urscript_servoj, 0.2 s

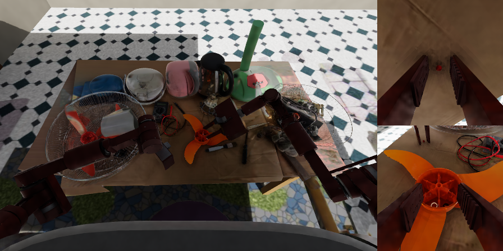R joints 143 -74 -124 -53 87 90 -89, 504 -82 54, -20 77 -60, 97 26 0, 40. L joints 44 81 -20 -95 -41 100 -22, 392 125 14, 0 -1 -100, -77 -64 0, 24. Base. Head 0 58. Camera 104 1 754, 53 0 -85, 0 -100 0
servoj([2.4900, -1.2945, -2.1582, -0.9294, 1.5196, 1.5686, -1.5592]) # right
rq_move(143) # right
servoj([0.7680, 1.4188, -0.3512, -1.6554, -0.7170, 1.7434, -0.3847]) # left
rq_move(189) # left
set_base([0.000, 0.000, 0.0000])
set_head([-0.0001, 1.0104])

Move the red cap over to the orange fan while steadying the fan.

rq_move(146) # right
servoj([0.7687, 1.4188, -0.3495, -1.6507, -0.7154, 1.7380, -0.3824]) # left
rq_move(188) # left
